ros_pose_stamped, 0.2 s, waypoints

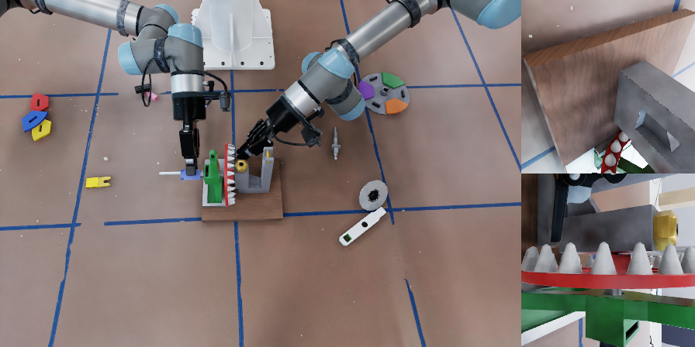R 513 -109 103, 87 -1 -50, 50 -2 87, 33. L 461 11 74, 40 -72 -57, 81 -2 59, 27. Camera 863 -5 804, -43 7 -90, 7 100 4
right_pose: {position: {x: 0.5128, y: -0.1086, z: 0.1029}, orientation: {x: 0.622, y: 0.603, z: 0.353, w: 0.354}}
right_gripper: {position: 0.0326}
left_pose: {position: {x: 0.4610, y: 0.0110, z: 0.0737}, orientation: {x: 0.710, y: 0.529, z: -0.062, w: 0.461}}
left_gripper: {position: 0.0272}

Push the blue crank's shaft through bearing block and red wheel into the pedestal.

right_pose: {position: {x: 0.4940, y: -0.1074, z: 0.1130}, orientation: {x: 0.621, y: 0.605, z: 0.353, w: 0.352}}
right_gripper: {position: 0.0332}
left_pose: {position: {x: 0.4610, y: 0.0112, z: 0.0739}, orientation: {x: 0.710, y: 0.529, z: -0.061, w: 0.460}}
left_gripper: {position: 0.0270}
